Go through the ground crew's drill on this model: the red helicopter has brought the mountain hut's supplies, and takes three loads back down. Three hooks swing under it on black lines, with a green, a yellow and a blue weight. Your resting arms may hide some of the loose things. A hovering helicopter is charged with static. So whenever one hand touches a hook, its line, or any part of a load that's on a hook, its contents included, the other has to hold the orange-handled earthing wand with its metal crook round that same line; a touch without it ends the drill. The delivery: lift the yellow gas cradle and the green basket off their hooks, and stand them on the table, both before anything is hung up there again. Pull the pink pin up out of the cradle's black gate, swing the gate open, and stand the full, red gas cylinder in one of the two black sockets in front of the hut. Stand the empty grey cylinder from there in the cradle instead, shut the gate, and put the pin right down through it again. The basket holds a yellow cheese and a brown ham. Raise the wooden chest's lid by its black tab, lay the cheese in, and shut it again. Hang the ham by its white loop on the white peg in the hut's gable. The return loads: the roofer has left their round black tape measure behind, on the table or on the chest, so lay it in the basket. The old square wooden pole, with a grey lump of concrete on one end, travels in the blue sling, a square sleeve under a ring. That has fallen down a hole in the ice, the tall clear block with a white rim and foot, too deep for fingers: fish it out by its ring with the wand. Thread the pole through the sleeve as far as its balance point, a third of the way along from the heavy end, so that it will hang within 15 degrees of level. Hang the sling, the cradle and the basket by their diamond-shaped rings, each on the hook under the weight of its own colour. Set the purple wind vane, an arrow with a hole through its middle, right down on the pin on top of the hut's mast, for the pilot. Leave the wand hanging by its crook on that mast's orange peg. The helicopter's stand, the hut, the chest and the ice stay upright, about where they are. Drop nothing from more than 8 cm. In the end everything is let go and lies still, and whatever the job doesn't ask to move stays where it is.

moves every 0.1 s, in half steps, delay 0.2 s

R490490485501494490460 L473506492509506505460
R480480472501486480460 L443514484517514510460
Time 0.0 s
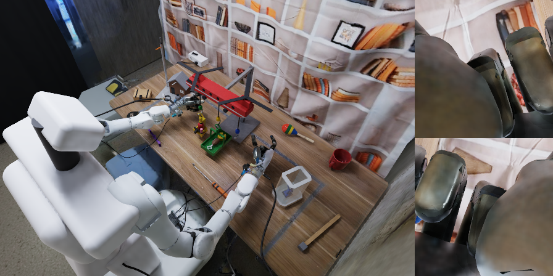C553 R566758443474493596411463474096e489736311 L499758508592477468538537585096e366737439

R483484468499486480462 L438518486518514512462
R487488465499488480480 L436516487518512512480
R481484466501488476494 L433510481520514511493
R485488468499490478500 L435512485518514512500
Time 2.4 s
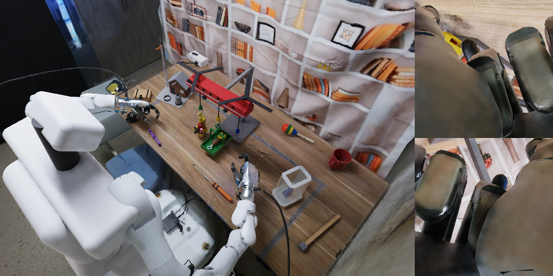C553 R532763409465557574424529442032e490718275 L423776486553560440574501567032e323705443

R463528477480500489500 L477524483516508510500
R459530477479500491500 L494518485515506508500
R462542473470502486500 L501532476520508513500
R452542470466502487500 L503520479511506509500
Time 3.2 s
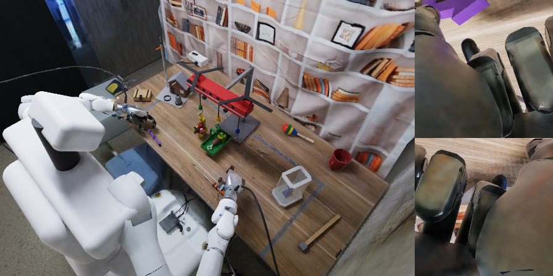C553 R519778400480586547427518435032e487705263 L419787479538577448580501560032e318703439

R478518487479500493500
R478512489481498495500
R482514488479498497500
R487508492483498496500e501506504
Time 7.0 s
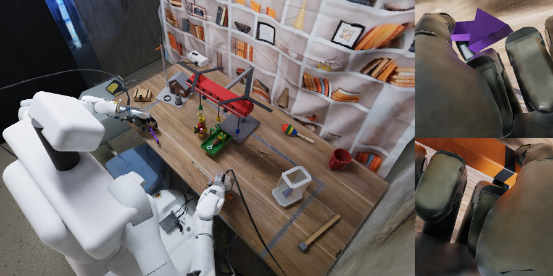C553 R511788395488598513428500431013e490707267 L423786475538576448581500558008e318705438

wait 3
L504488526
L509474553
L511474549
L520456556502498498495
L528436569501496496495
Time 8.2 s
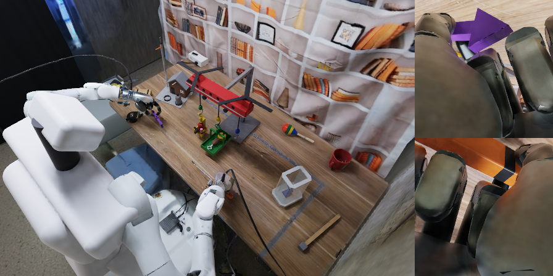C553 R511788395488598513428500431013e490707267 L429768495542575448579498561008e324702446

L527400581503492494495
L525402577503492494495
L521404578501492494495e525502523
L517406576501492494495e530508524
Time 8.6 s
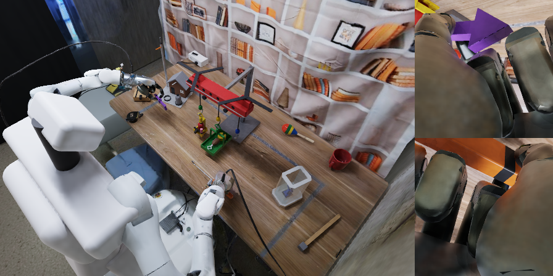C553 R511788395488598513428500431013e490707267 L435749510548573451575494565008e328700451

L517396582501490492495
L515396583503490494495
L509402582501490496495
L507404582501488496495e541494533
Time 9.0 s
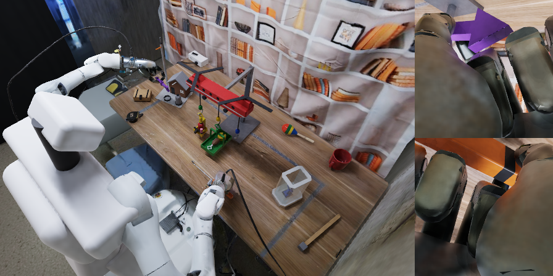C553 R511788395488598513428500431013e490707267 L437731525553571454571492569008e333699456

L504404584501486496495e545494532
L504398584499486494495
L496400589499484496495
L494408590500484498495
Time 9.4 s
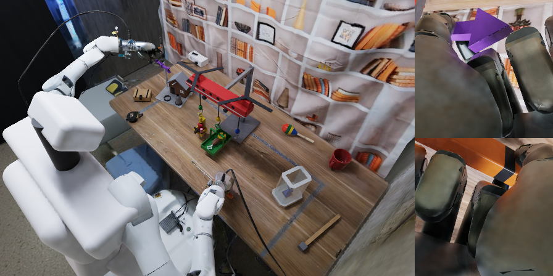C553 R511788395488598513428500431013e490707267 L437712543558570459564492576008e342695464

L491412594500480500495
L489412596500478500495
L487430583500478502495
L488446572500478502495
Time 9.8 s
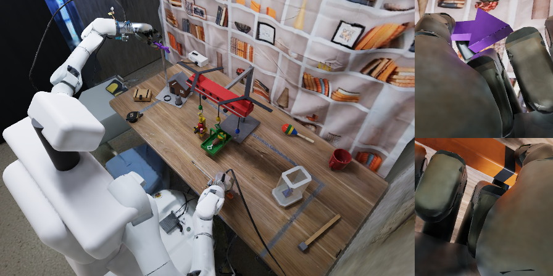C553 R511788395488598513428500431013e490707267 L434699559562571465554493584008e349689470

L487460566500478502495
L494474541500486500495
L493494535500484502495
L489510540499476506495
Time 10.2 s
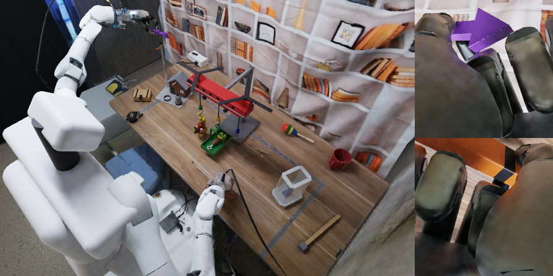C553 R511788395488598513428500431013e490707267 L432691571565572474542494590008e353684473

L489516536499476508495
L496510517501490506495e502510498
L501516506501494504495e499518496
L505516503500492500495
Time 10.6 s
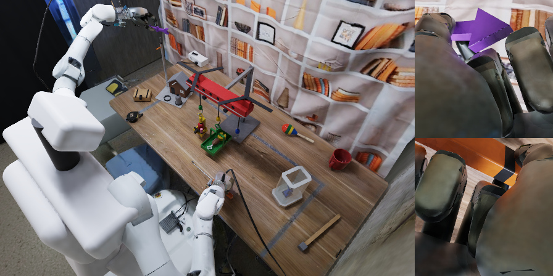C553 R511788395488598513428500431013e490707267 L429694578564575483529497596008e352684472

L503520504500490502495
L500520502500492502495
L500518500500494502495
L500516502500494502495
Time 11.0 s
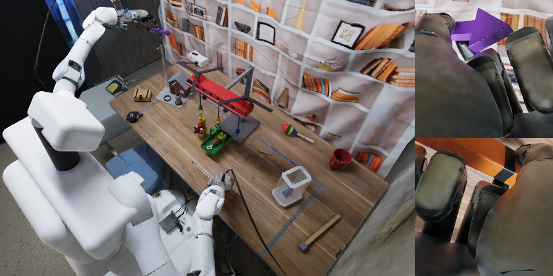C553 R511788395488598513428500431013e490707267 L430697579565575487523497597008e350687471

L500514502500494502495
L500514502500494502495
L500510502e504514497
Le508512501
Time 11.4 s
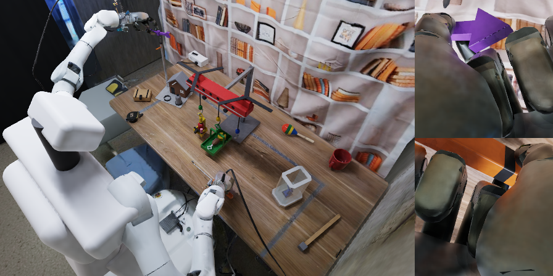C553 R511788395488598513428500431013e490707267 L429700580564576490519497598008e349689470

L504498497
hold
hold
hold
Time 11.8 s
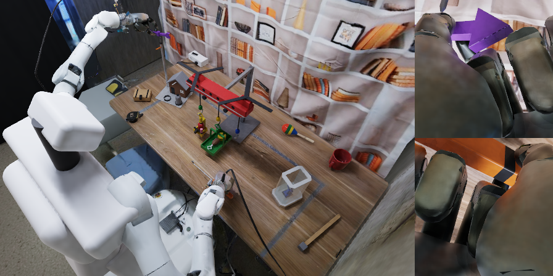C553 R511788395488598513428500431013e490707267 L430701580564576490519497598008e350690470

L506504499498500498495
L512508498493500495495
L508512499494500497495
L502512502
L500514502
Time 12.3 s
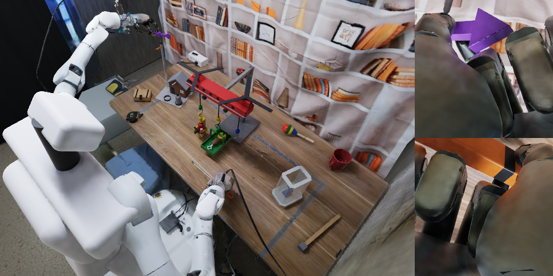C553 R511788395488598513428500431013e490707267 L431702579565575487519500598008e350691470

L502516502
L500522500
L500524500
L502520498
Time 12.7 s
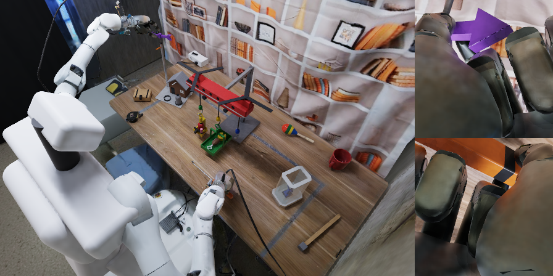C553 R511788395488598513428500431013e490707267 L431705580565575488519500598008e351692470

L502518498
L502516498
L502518500
L502512500
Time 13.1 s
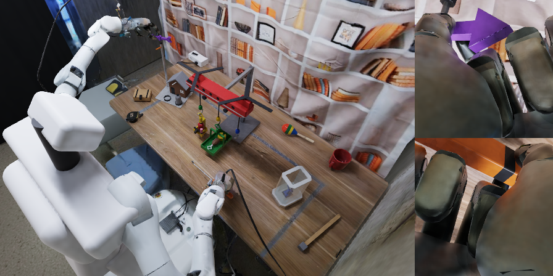C553 R511788395488598513428500431013e490707267 L431708580565575488519500598008e350693469

L502512498
L502514498
L502510498
L502504500
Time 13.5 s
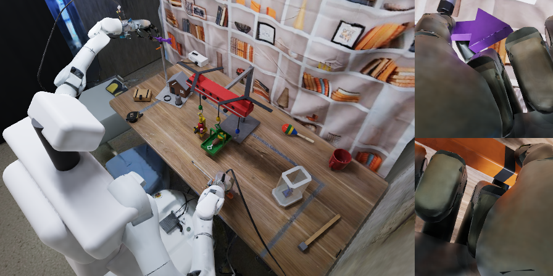C553 R511788395488598513428500431013e490707267 L431710580565575488519500598008e350693469

hold
hold
hold
hold
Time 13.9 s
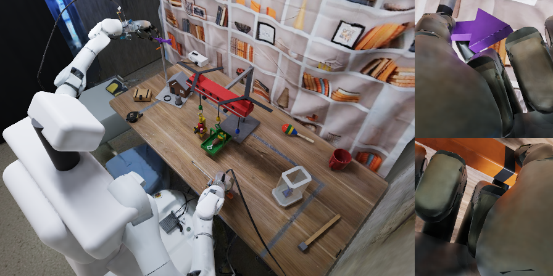C553 R511788395488598513428500431013e490707267 L431711580565575487519500598008e350694469

L502500498500500500527
L502500498500500500527
L502500500502500500518
hold
hold
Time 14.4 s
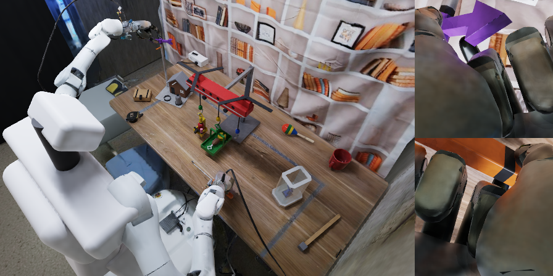C553 R511788395488598513428500431013e490707267 L431711580565575488519500598029e350694469

hold
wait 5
R484478484501500508491 L481482497
R465456468502500518491 L465464493
R465450468506498525491 L455452494
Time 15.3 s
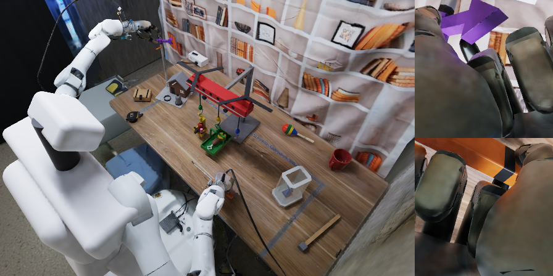C553 R510786394485598513428498431013e489705265 L430710579566574487519500598029e349693468

R472456474506498531491 L455454494
R487464482506500527491 L488468473498502498505
R494470487503502524491 L519478451497504494505
R492472489503500522491 L538488436497506494500
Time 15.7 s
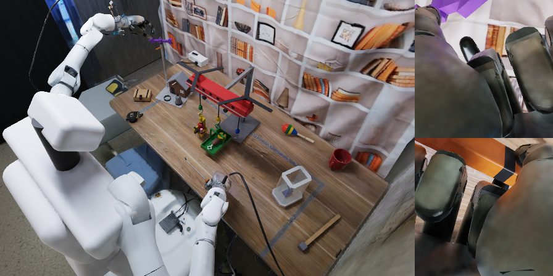C553 R502777390465592517431487429013e486701260 L424701577566574488519500598031e345691467

R497482494502500514491 L523494459e492526487
R497480496502500514491 L525496458498502498500e496530488
R486470498501500520491 L535494447495504493500
R488462500501500522491 L542492436497506492500
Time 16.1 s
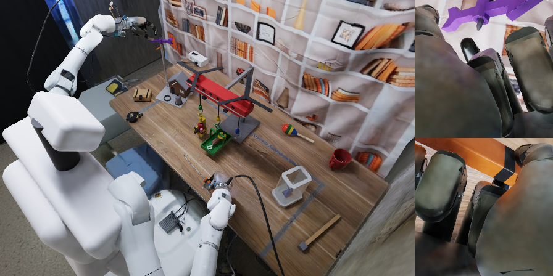C553 R499772389453586517434478428013e484701259 L430699567568572485521501598032e341695464

R496474501502500512491 L527496458
R497474505502500512491 L527502458497502496500
R485466506501498520491 L533506449497502494500
R487460508499498522491 L542512436497504494500
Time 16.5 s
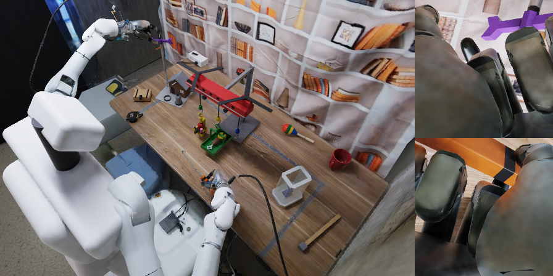C553 R495765389440578517439468428013e484702260 L437698556571568481524502597032e340700460

R497472506500500512491 L528508456
R497472510500500512491 L527512458497500496500
R484464514497498521491 L531518449497500494500
R484460518497498521491 L538526436497502494500
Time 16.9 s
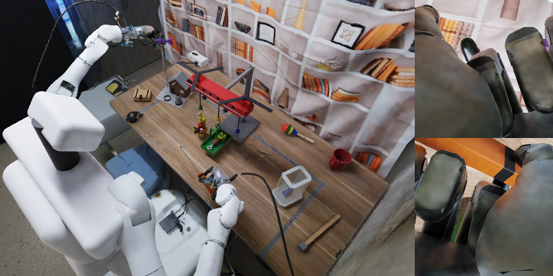C553 R493760390431571516443461427013e487703261 L443700548573566480524502597032e339705458

R494472513498498512491 L525518458
R490474517496500513491 L523522459499500496500
R485466522495500519491 L528528452499498494500
R479460527495498521491 L534538437497500494500
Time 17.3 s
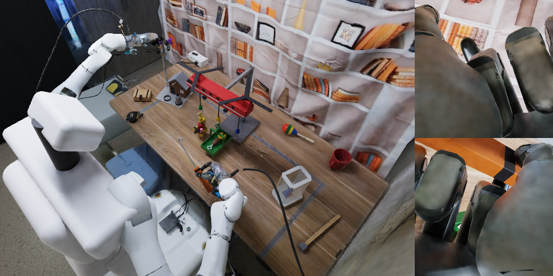C553 R490753393422561514449452428013e491703265 L449703538575563480524502597032e338711454

R489472520498498512491 L522526457
R493476523495500511491 L522530457497498496500
R486470530493500519491 L524536452497496494500
R485464536491500519491e537518545 L532548437497500494500
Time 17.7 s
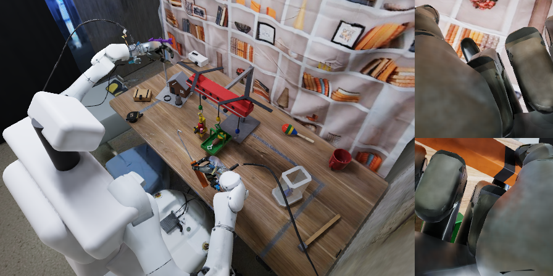C553 R486747397415551511457443430013e497703270 L454708530578560481523502597033e338717448

R494474527495500511491e521520533 L521534459
R490472532496500513491 L520536457498498498500
R483470537493500519491 L522540453497496496500
R484468545491502519491 L530552437497498494500
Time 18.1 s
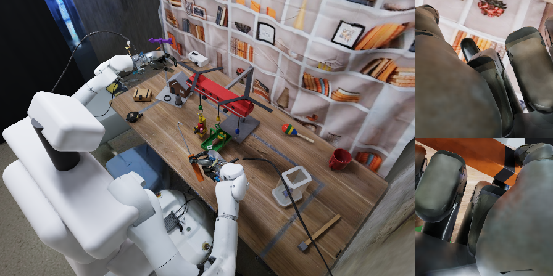C553 R483742403409541508464435434013e502705277 L458715521580557482521501598033e338723442

R492476533496502513491 L518538457
R493478535496500513491 L518540455497498496500e492514471
R489478540490502517491 L520544453499496494500
R484472549489502520491 L526558438495496497500
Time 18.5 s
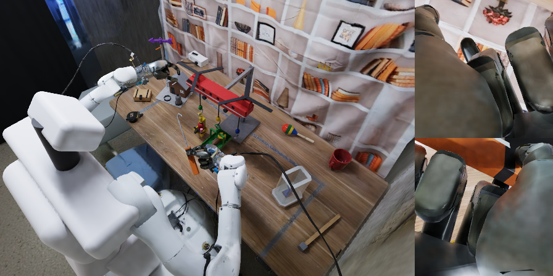C553 R480737409405531507471427438013e507708286 L462722512583554484518500598033e337728436

R491478536494502513491 L518542455
R493482535493502511491 L518538455497498496500
R492484542490504516491 L518544455501494494500
R488480548489504520491 L524558438497496494500
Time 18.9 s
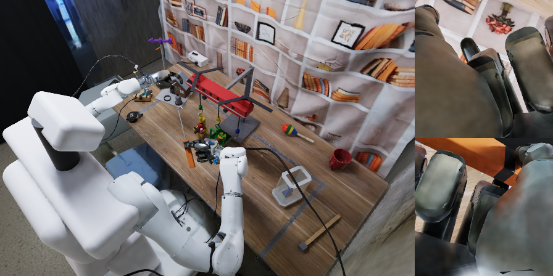C553 R477734416403521507478420444013e511712297 L465729504585551487515500599033e337732429

R493484535494502513491 L518544453
R494486533494504513491 L518542453497498496500
R493488539488506518491e516494544 L518544453501494494500
R492488544487504520491e519490550 L524558436497494492500
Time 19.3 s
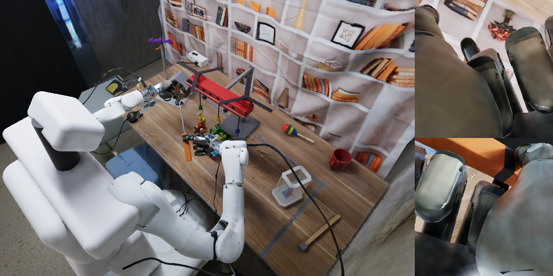C553 R476731423401511509486414450013e513715306 L469737496587548491511499599033e337736420

R502496532491504509491 L516546455495496497500
R500496530491504511491 L518546453497494496500
R494496533488506518491e509494537 L520546453501490492500
R495496537488506518491e511490537 L524558438497492492500
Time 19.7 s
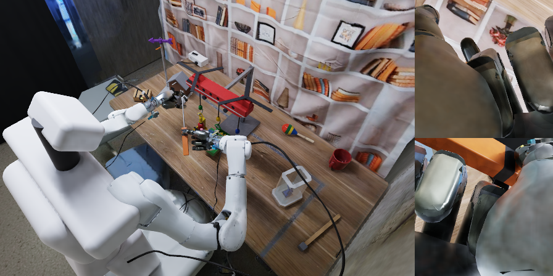C553 R475730430401501511494410457013e515714314 L472745488590543496505498600033e338739412

R504502528491504509491 L518548453495494497500
R502500526490506514491 L519532459497492492500
R500500526488508516491 L517520465501490490500
R502500526490506516491e511486519 L517524465499492492500
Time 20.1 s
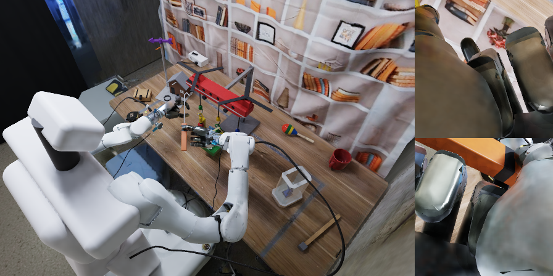C553 R474730436402492516502406465013e516713320 L475752479593538502498498600033e341741403

R503498522492506513491e517476510 L514520472499492494500
R513512518487508510491 L510512483
R510510515488508514491 L507508489
R506508515490508516491 L502504498
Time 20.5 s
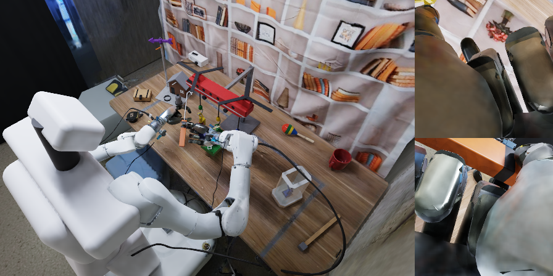C553 R474730440404484521510405472013e516713323 L478755474594533507493499600033e344743398

R506504511492506513491e512482500
R507508507490506514491e517476494
R515518506487508512491
R511514505489508510491
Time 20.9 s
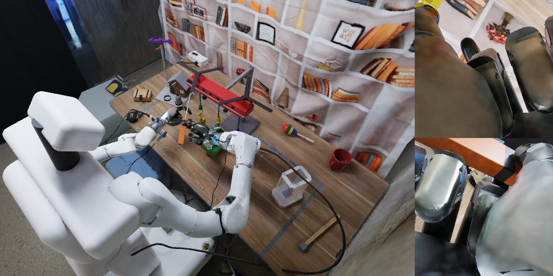C553 R475730442407475527519404477013e517712325 L478755474594533507493499600033e344743398

R504508501495504505491
Re507488495
Re507488495
hold
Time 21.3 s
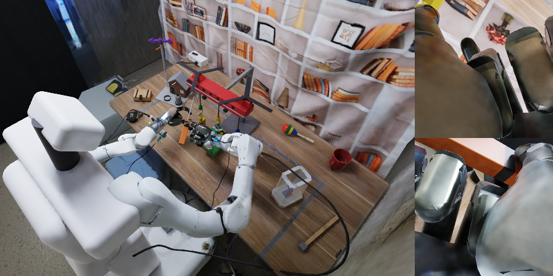C553 R476732442409473531522404481013e518711324 L478755474594534507493499600033e344743398

hold
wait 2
R508500499503500495491
R516504498505500491491
R523506493503500494491
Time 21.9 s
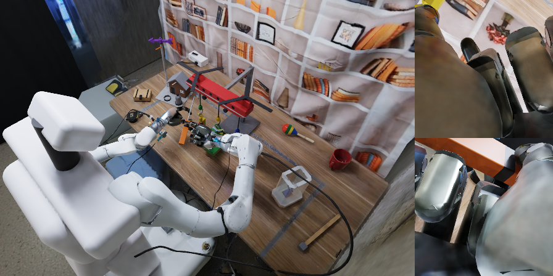C553 R477732442408474530521404480013e519709323 L478755474594533507493499600033e345743398

R525506491e520464485
R523508491e522460485
R516512488
R504508485
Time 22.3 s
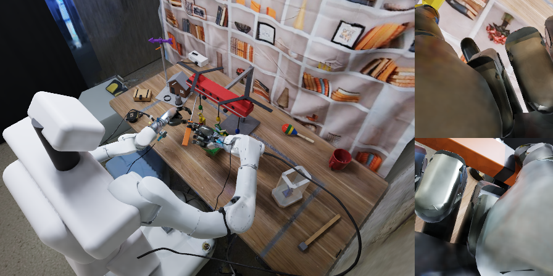C553 R481733441408476530518404478013e520706321 L478755474594533507493499600033e345743398

R498504484
R496504484e507482481
R498504486e509478481
R500506486
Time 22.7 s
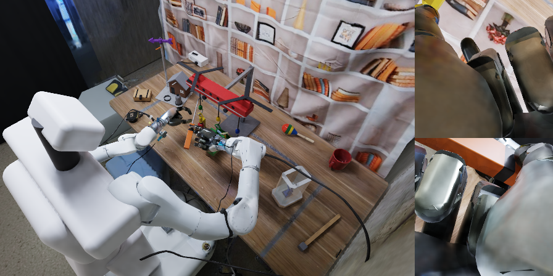C553 R481734438408475530518404479013e522703318 L478755474594533507493499600033e345743398

R499502492
hold
hold
hold
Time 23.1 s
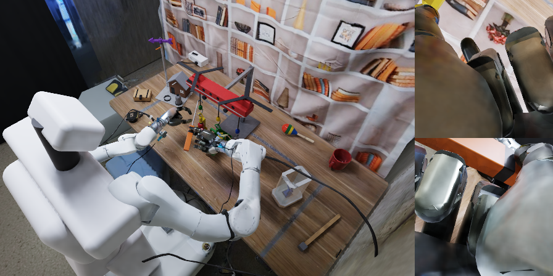C553 R481735436408476530518404479013e523701316 L478755474594533507493499600033e346743398

L529510502
L557518504
L545512502
L536508501500502500500
L539512503
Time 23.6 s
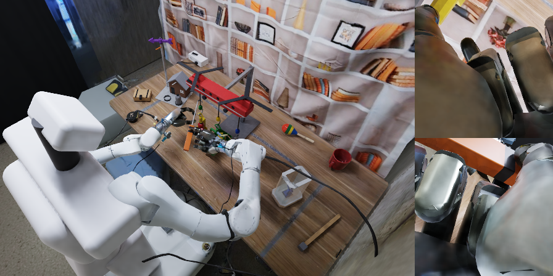C553 R481734436408476530518404479013e523701316 L486758474594533507493499600033e352745400

L539512503
L531508502
L516504502502500500466
L506502501502500500466
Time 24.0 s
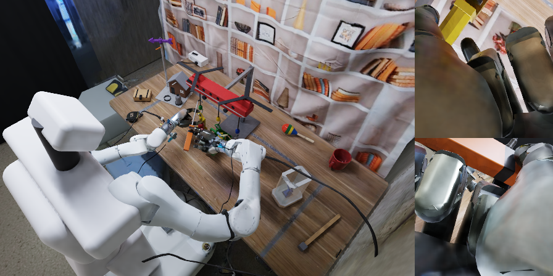C553 R481734436408476530518404479013e523701316 L492760475594534507493499600033e356746401

L500502500500500502490
L500502500500500502490
L500502498498500500490
L497488496
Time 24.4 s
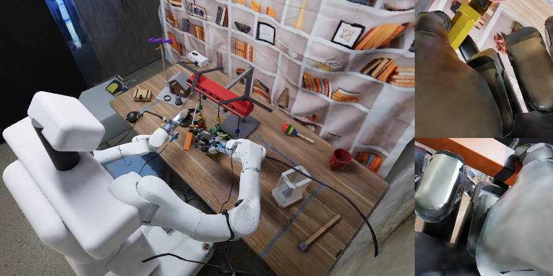C553 R481734436408476530518404479013e523701316 L492760475594534507493498600014e358747402

L495476493
L490468487
L485470482
L483480478
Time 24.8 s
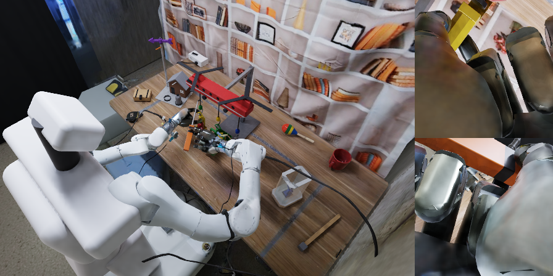C553 R481734436408476530518404479013e523701316 L492756474594534507493498600014e357746401

L483488478
L485494482
L488496486
L488496487
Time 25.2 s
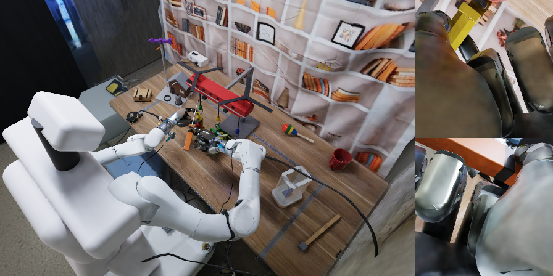C553 R481734436408476530518404479013e523701316 L488754470594534507493499600014e354746399

L488496487
L488496487
L490496489
L493498495
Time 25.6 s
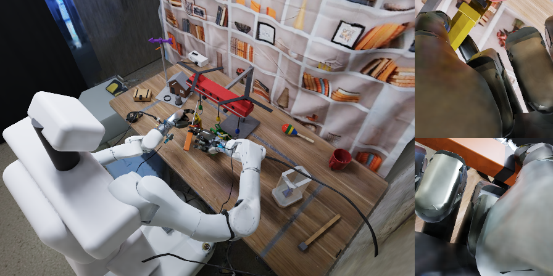C553 R481735436408476530518404479013e523701316 L486753468594534507493499600014e352745397

L498498498
L498496500
L498496500
L498496500
